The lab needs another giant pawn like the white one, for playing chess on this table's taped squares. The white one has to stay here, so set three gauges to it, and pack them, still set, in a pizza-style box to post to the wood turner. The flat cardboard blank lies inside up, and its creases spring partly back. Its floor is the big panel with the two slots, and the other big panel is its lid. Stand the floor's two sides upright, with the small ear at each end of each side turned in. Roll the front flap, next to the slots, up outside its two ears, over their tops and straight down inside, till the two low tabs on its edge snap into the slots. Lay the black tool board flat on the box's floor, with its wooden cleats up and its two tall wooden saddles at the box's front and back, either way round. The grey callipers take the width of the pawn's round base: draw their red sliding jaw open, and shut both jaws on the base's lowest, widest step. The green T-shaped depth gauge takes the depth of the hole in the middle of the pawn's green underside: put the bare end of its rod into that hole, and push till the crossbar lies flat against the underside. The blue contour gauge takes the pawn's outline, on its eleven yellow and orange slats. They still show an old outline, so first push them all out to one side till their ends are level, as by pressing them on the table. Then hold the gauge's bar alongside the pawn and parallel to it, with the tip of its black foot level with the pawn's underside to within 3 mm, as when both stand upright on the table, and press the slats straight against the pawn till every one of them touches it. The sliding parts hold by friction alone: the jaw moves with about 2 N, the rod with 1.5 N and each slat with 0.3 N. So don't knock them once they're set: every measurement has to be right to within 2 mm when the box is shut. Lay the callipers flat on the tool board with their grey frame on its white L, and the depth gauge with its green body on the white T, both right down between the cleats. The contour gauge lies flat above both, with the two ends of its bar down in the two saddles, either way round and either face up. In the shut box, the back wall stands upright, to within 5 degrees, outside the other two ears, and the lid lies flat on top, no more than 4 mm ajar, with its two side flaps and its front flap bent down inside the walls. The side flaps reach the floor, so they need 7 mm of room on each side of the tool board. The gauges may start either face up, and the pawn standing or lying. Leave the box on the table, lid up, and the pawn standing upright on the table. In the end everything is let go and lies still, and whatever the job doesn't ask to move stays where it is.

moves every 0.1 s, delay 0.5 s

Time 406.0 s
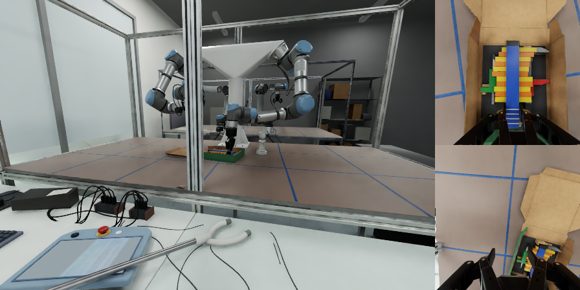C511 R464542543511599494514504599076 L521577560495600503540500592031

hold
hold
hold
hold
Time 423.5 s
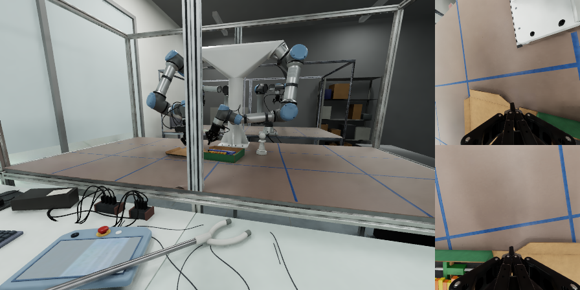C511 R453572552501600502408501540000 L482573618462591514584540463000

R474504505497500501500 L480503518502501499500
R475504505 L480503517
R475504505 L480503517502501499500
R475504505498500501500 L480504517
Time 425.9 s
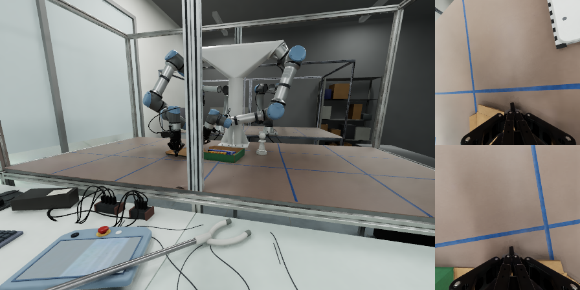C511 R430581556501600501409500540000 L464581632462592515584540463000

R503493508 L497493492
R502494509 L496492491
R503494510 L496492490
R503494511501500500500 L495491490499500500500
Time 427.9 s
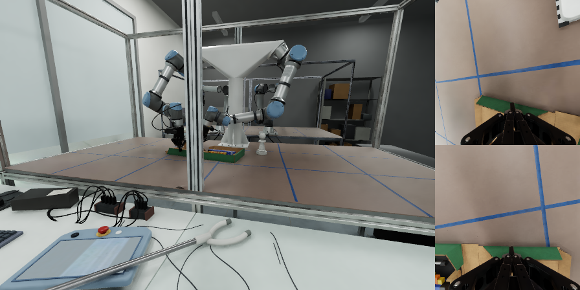C511 R435575567504600509409500541000 L459576621460591508584540463000

R494496490 L505496512
R495482492498501501500 L504483509502501499500
R496469495497501501500 L503469507503502498500
R498470497497500501500 L502471505503502498500
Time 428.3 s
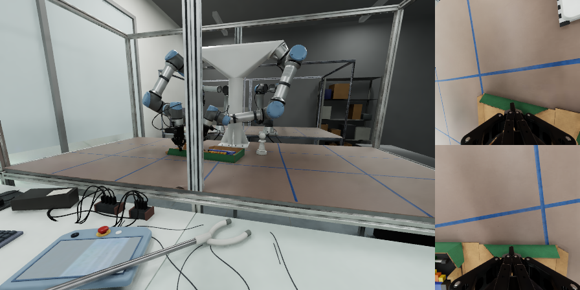C511 R435574568504599509408500540000 L458574621459591507584541463000

R498476499 L502477502502501499500
R498486500 L501486501
R498493500 L501492501
R498497500 L501497500
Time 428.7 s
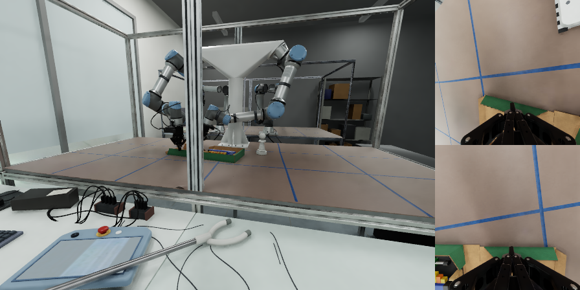C511 R434572565504600509409500540000 L459572623459591508584541463000

R498499500
hold
hold
hold
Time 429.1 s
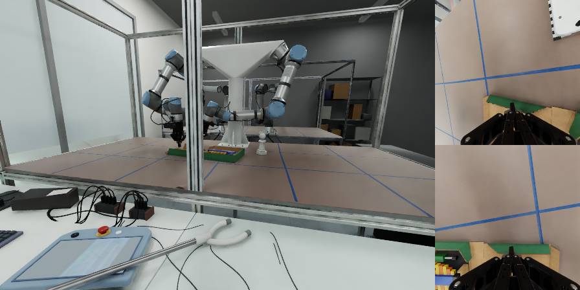C511 R434566565503600507408500540000 L460566624460591510584540463000

hold
hold
L501500498501499499500
L507500491502496498500
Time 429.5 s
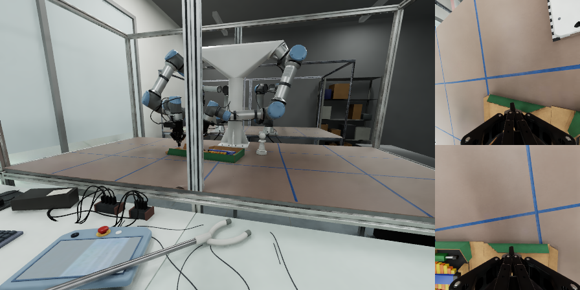C511 R434565565503600506408500540000 L460566624460591510584541463000

L517501480503490497500
L529501467505483495500
L541500454507476493500
L553499442509469492500
L564497433511462490500
L574494426512457489500
L582491422512453489500
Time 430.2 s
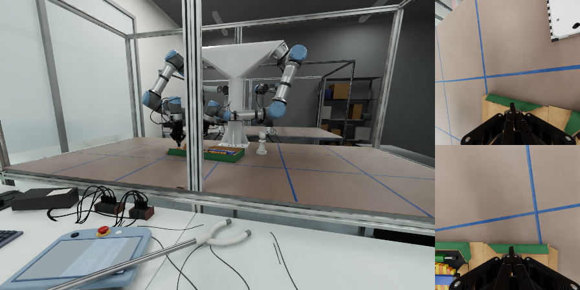C511 R433566565503600507408500540000 L462566622461592510585540467000

L589487422513449489500
L594483423512447489500
L596479427512446490500
L596476432511447490500
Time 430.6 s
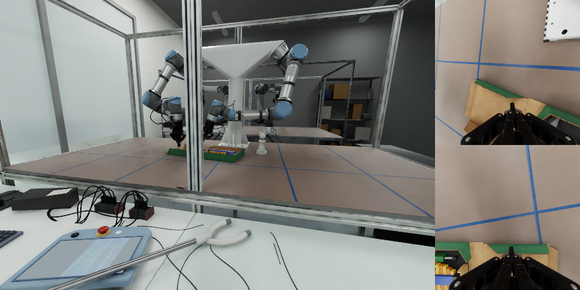C511 R433566565503600507408500540000 L474566609465593507593536491000

L593474439511448491500
L588473447510451492500
L580474456508455493500
L570476464507461494500
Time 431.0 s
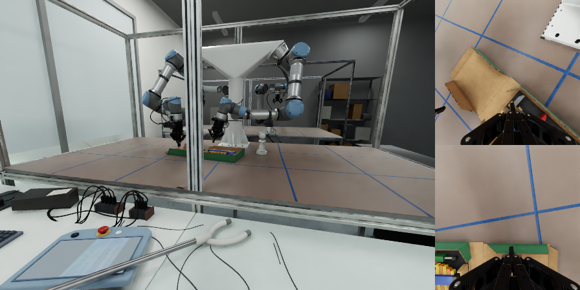C511 R433566565503600507408500540000 L495563590471596504591526533000

L557479472505468495500
L542484481504477497500
L527490488502485498500
L515494494501492499500
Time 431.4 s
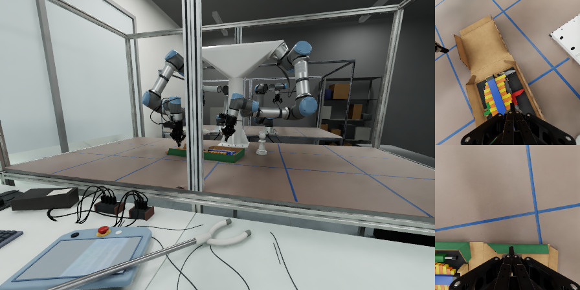C511 R433566565503600507408500540000 L517558575478597502569514571000

L507497497501496500500
L503498498
hold
hold
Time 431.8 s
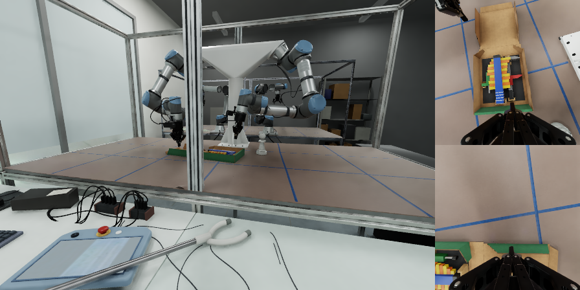C511 R434566565503600507408500540000 L532553568481598501547508588000

hold
hold
L500500500500499500500
L502500498500496499500
